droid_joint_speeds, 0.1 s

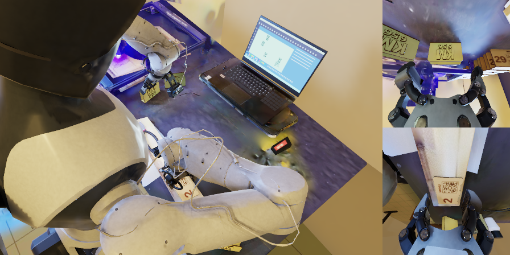R joints 1 -66 -27 -120 -15 19 70, 219 -55 46, 0 1 -100, 99 -13 0, 79. L joints 153 53 -123 -93 11 -26 -61, 392 378 92, -7 40 -91, -98 -20 -1, 120. Camera 6 -379 915, 37 46 -81, 78 -63 0

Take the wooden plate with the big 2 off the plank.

[0.01, 0.08, -0.05, -0.02, -0.02, -0.06, -0.04, 0.35, 0.00, 0.00, 0.00, 0.00, 0.00, 0.00, 0.00, 0.00]
